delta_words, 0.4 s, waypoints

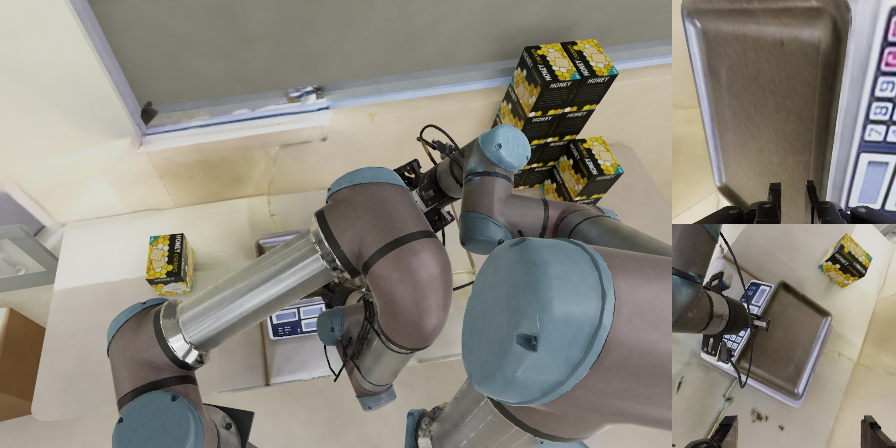R 145 810 533, -38 90 23, -53 -42 74, 88. L -43 1170 500, -55 66 51, 14 68 -72, 20. Camera 1322, 0 85 52, 100 0 0

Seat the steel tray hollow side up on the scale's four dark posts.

R close 1 L left 19 up 5 away 51 tipaway 2 cw 11 tipright 12 open 1
